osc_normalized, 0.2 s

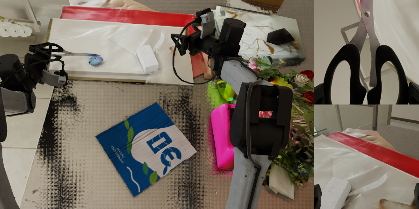R 645 -157 180, 76 61 -21, 63 -78 -1, 98. L 587 310 89, 97 -18 -19, -13 33 -94, 85. Camera 10 -3 714, 53 -9 -84, -1 -100 9

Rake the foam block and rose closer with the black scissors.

[0.000, 0.000, 0.000, 0.000, 0.000, 0.000, -1.00, 0.013, 0.015, 0.028, 0.006, -0.012, 0.001, 0.12]
